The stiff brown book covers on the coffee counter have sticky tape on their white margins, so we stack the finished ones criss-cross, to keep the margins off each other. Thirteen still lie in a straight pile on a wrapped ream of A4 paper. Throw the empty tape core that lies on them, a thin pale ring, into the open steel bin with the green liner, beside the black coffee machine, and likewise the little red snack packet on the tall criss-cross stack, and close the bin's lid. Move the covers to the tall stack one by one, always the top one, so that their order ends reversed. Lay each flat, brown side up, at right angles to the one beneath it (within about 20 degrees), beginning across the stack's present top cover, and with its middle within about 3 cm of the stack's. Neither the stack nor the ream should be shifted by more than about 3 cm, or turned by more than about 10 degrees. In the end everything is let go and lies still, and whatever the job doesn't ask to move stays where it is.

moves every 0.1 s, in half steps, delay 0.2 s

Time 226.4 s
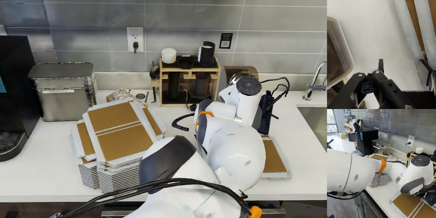C538 R572682453515587548472550418055e512601319

R493500454
R490500454
R489500462
R489498471
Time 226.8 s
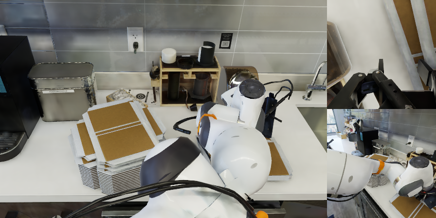C538 R573681449515587548472550418055e513599316

R489484478
R490468485
R491450464
R492438437502496499500
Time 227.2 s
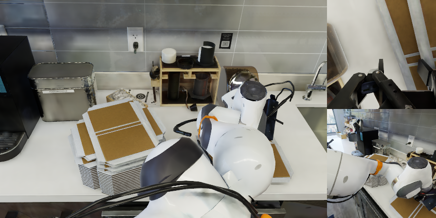C538 R573680446515587548472550418055e513596313

R489458387509486498500
R488482344513476497500
R483506317520470496500
R479520305523466496500
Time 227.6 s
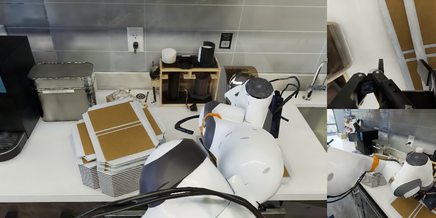C538 R574673440514585551475553419055e514591304

R470520310526464497500
R463512323530464496500e504532286
R464516359532466497500e502558311
R468522389532470497500
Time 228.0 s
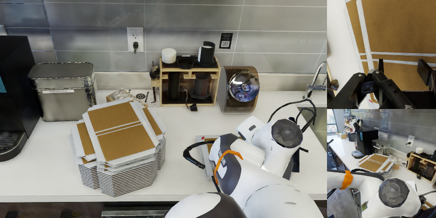C538 R575677410507581558489559420055e518589277

R474530449527478498500
R477532498522486498500
R483516527516492497500
R491500533510496497500
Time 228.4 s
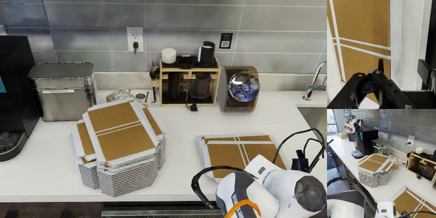C538 R572684391499575566499566425055e518596255

R500490526506498495500
R510484515505500493500
R515484508504502492500
R515484508504502492500
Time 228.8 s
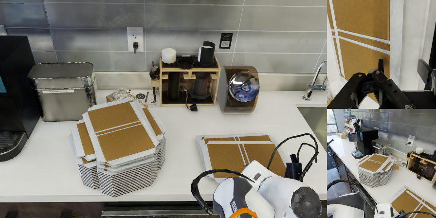C538 R568687393495572569500569428055e519601254

R512488505502500493500
R507492505
R503496503
R501496502
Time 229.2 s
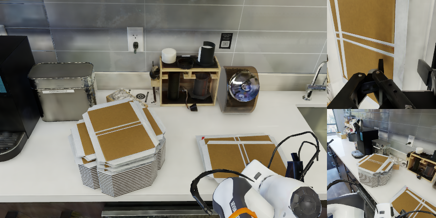C538 R570686394497571571502571429055e519601254

hold
hold
hold
hold
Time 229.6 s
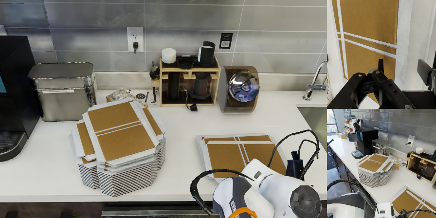C538 R570685395498571571503571429055e519601254

hold
R499500506500502503460
R499502514500502503460
R499502511500502503460
R499502508500502503460
R500502503498502501469
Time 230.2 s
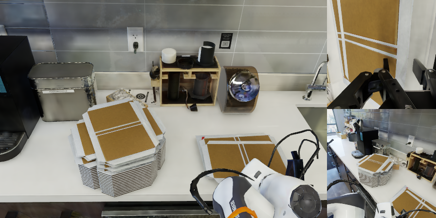C538 R570685395498571571503571429036e519601255

R502504499498502501479
R489486499498502501486
R476470499498500501486
R463438505498500501486
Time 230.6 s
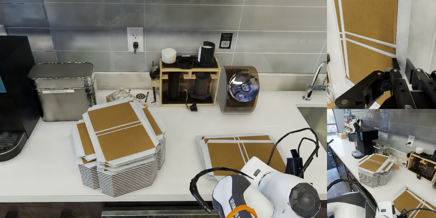C538 R570684396498570571502571430014e520601255

R451414507
R453388518494500502489
R459372529491500502491
R462366542488500502493
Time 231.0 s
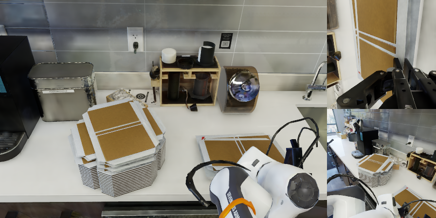C538 R567674400499568574502574432008e518598255

R465364552488500502495
R453364537486500501500
R441358520484500503500
R429346505478494502500
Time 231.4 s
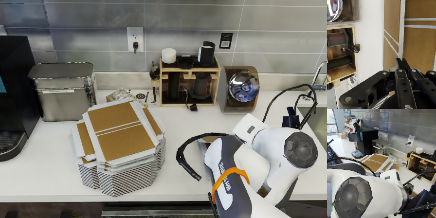C538 R561652408497568573503573432003e514589257

R423338491473490499498
R403346487472486497498
R386358491472484497498
R354398496475484498498
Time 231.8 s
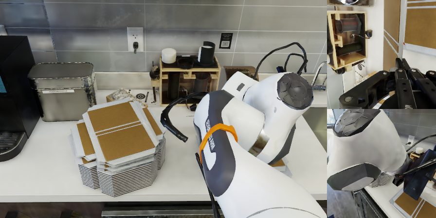C538 R549628412493573568507568427002e508579259

R335430502480484498498
R322468502486484499498
R313494499490486500498
R310510496493486501498
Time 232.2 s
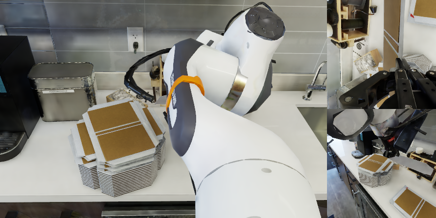C538 R526611414488579560517561423002e501570261

R310512496494486502498
R312508502497488503498
R313506507500488503498e479480509
R320506512501488502498e481480518
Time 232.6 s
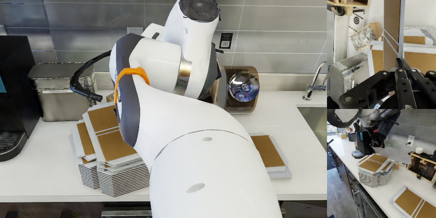C538 R495611416483582555525557422002e497566261

R325508515501488502498
R378532513503492500498
R430558509
R487570485
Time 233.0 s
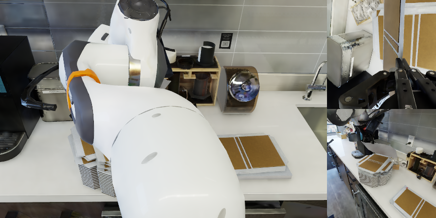C538 R466613417478583552531556423002e494563264

R521572459507502502498e517524455
R536568447509502505498e526536434
R539570437511502507498
R536582434508502506498
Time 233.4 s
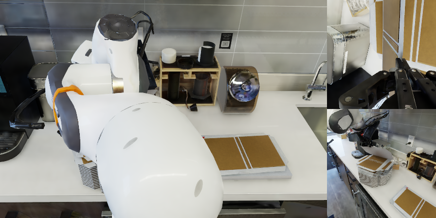C538 R460623416478582553532557424003e493562265

R530588436507502505497
R523586447505500503497
R521582457
R518576465504498502495
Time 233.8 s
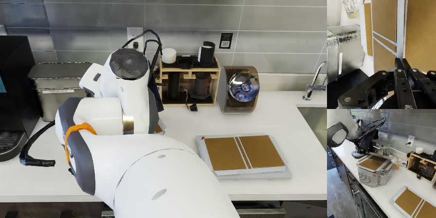C538 R463632409477578558529562427005e497567257

R514572470
R514566476
R513562479
R512554483
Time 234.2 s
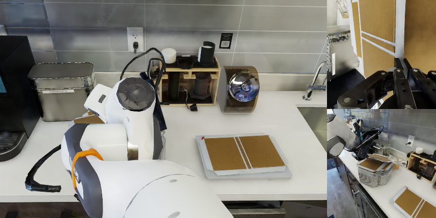C538 R465641405475576560528565429007e497569254

R511552485e496494508
R511548488e496492511
R512546490
R511534494
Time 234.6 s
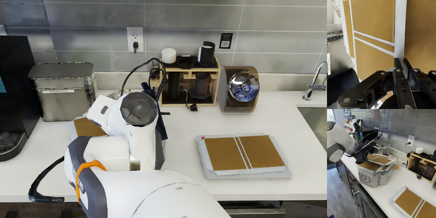C538 R465646403474575560528566430008e498570254

R509528495
R509522498
R509518498
R509518498
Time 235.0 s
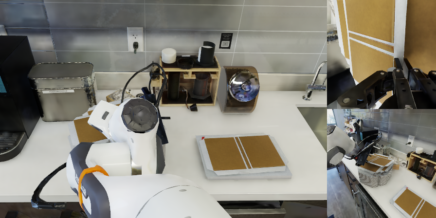C538 R465649402474576560529565430008e499570254

R509516498
R509514498
R507512499
R507506499
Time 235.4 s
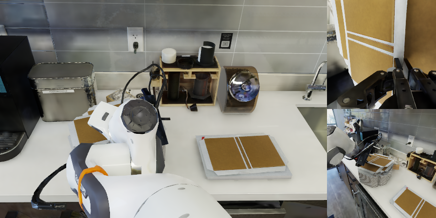C538 R466650402474576560529565430008e498569255

R506502501
hold
hold
R501496502
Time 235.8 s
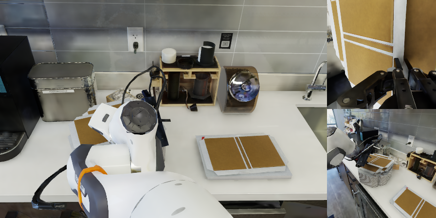C538 R466652402475577559529564429009e497568256

R501496502
R501496502
R501496502
R501496502
R501496502
R501496502
R500494500500500500540
R500494500500500500540
R500486497500500500540
R501476494500500500535
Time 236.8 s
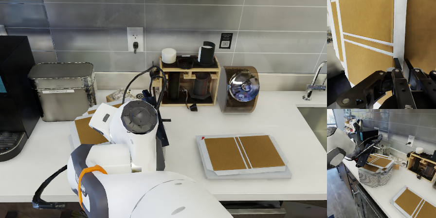C538 R467652402476577559529564429015e497568256

R503446487501500502525
R502416483501500502515
R541402505500508503506
R580400527495516504500
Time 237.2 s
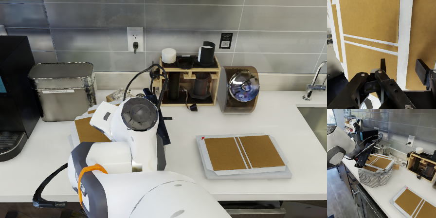C538 R468650402477578559530563428052e497568254

R626430564491526505500e517500533
R653460591487532503500e516482583
R667490614487534503500
R671510628483536501500
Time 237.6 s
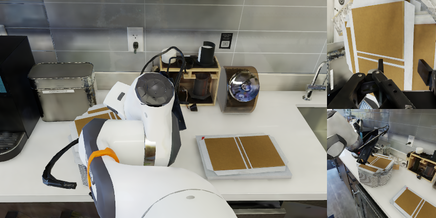C538 R482638405483579559524562425055e498570252

R672526633483536498500
R674532631485536497500
R671544628486536496500
R670554624487534497500
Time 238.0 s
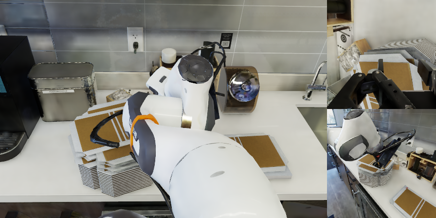C538 R509641421491582557510557419055e502569269

R664570616490534500500
R657584611490532503500
R652602608491530505500
R646618607492526509500
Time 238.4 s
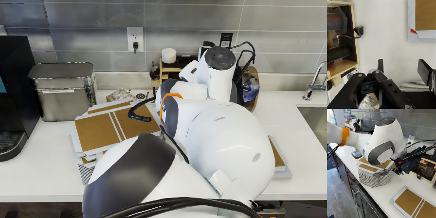C538 R536647438504584554498554416055e504572292

R634634605493524511500
R625648601493522514500
R589650577495516512500
R556648555495512512500
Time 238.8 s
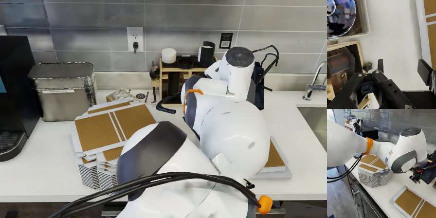C538 R559656452513585551487553416055e508584309

R521636529493506511500e506596560
R503622510492502509500
R490602503494500508500
R483586504495498507500
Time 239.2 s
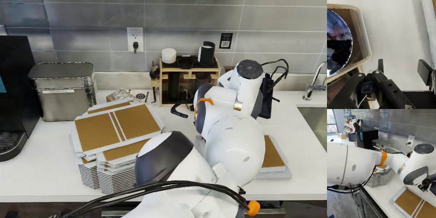C538 R571670459515585550480552417055e511600320

R478572505495496507500
R477566504495496507500
R475562505495496507500
R476560502495496507500
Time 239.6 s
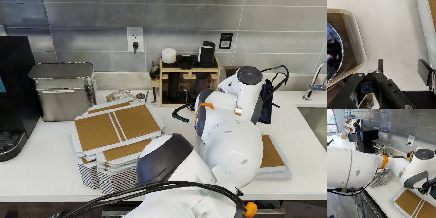C538 R572675459515586549479552417055e511603322

R476560502495496507500
R476562502495496507500
R477556504497496505500
R484538503499498506500
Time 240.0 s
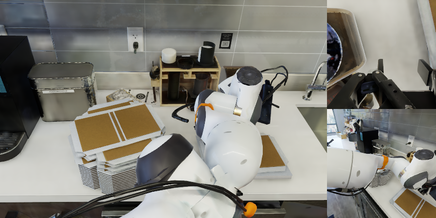C538 R572676459515586549479551417055e511603322

R493516504
hold
R502492499
R500494497
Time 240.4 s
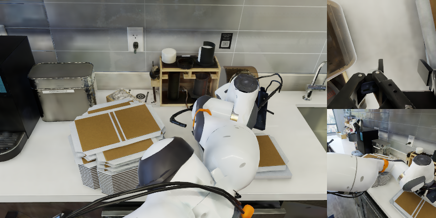C538 R569683460512587548479550416055e511606323

R497496497
R497496497
R497496497
R497496497
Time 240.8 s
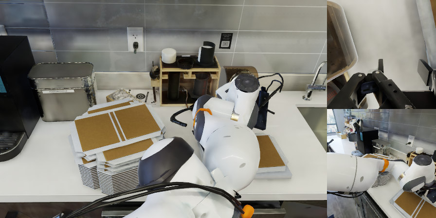C538 R569683460512587549478550416055e511606323

R497498497
R497498497
R497498497
R501496489
R502496480
R501496470
R499498464
R497500461
R495502460
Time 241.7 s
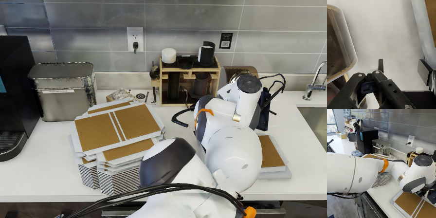C538 R571682458512586549478550416055e512605322

R494504458
R493504457
R491504458
R491504458
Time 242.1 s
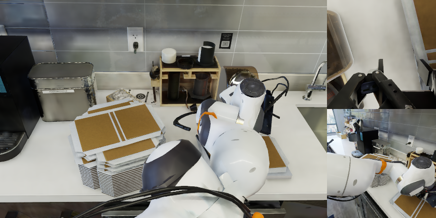C538 R572682453512586549478551417055e513602318

R493504457
R493504457
R490502466
R491500476
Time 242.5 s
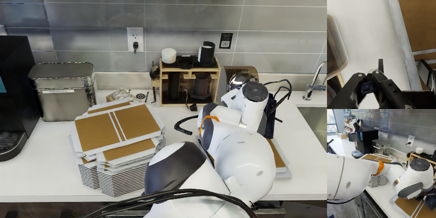C538 R572682448512586549478551417055e514600314

R489486486
R489470493
R493454470
R495440444502496499500
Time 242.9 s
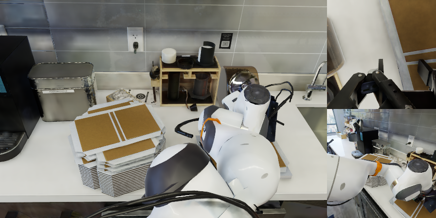C538 R572681445512586549478550417055e515597310

R499460392506486498500
R500482352513476497500
R497506324519470497500
R492518315524466498500
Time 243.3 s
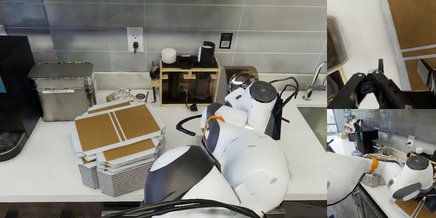C538 R573674439511585552481553417055e516593302

R486518320527466498500
R482512333531464500500e508548296
R480518369533466499500e504570326
R484524396533470499500
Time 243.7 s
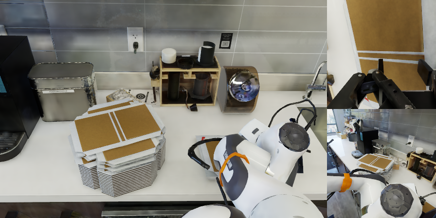C538 R575678409503581559494559419055e519592275

R484532456526478500500
R485538504518486500500
R490522532513492500500
R497506537509496498500
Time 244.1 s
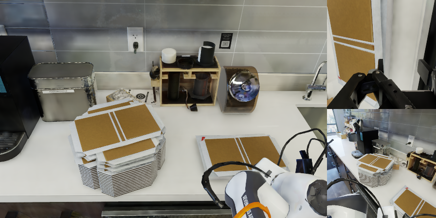C538 R574685390494574567504567426055e519600254

R507496528505500496500
R517492517503500495500
R520492512
R520492512
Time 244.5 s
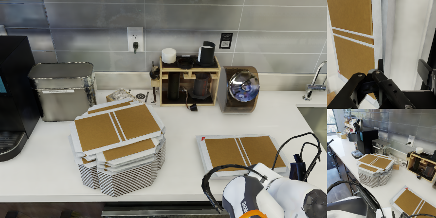C538 R570688393491571570505570429055e520605253

R516494510
R510496510
R505500506
R501500504
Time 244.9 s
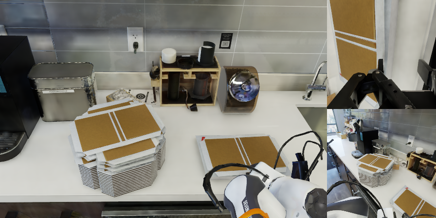C538 R572687394492571570506571429055e520605254

R500502500
hold
hold
hold
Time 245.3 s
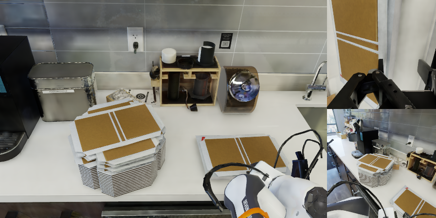C538 R573687394493571570507571430055e521606254

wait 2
R502484480
R502468462
R502432462
R493404464
R484406516491504502500
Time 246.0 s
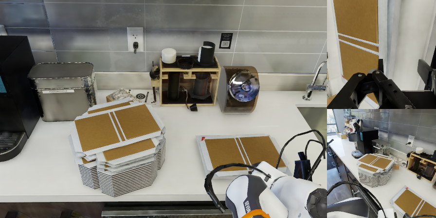C538 R575684393494570571507572431055e520605253

R475420564485510504500
R470456626475518505500
R471482669470522504500
R486494696467528501500
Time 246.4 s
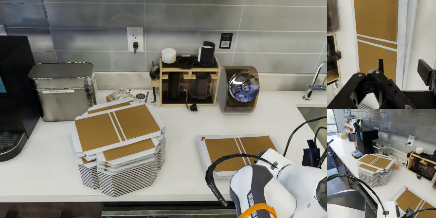C538 R574671396495569572504572431055e518601254

R499496703469532497500
R512492700471534496500
R520488694473536496500
R523492678475534498500
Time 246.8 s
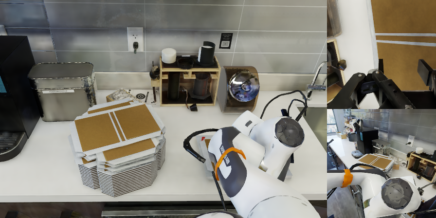C538 R567672425499578563495563422055e519593282

R522500664476532499500
R523522616480526501500
R523546575487520503500
R524566532493512504500
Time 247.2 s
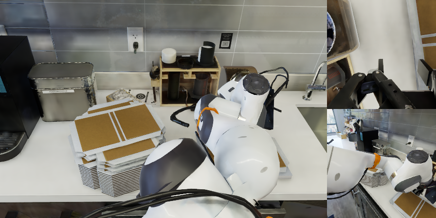C538 R567671452510584553485554417055e513594311

R527576504494508505500
R524566491497506505500
R516552494
R509530498e497514513
